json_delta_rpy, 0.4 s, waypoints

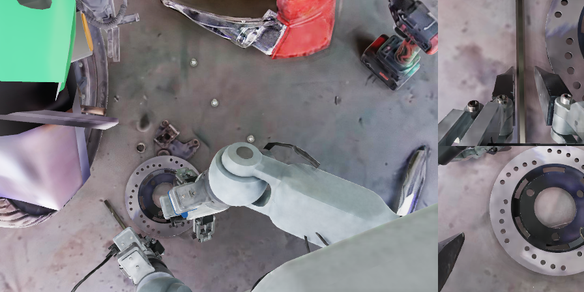R 258 94 80, 4 37 -93, 100 -2 4, 101. L 248 215 12, 51 15 -85, 29 -96 0, 18. Camera 117 67 1201, 21 -8 -97, -35 -94 0

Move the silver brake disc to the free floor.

{"right": {"position": {"x": -3.5, "y": 11.0, "z": -7.5}, "rotation": {"roll": -0.9, "pitch": 1.3, "yaw": 2.0}}, "left": {"position": {"x": 0.1, "y": 0.0, "z": 0.0}, "grip": 0.19}}
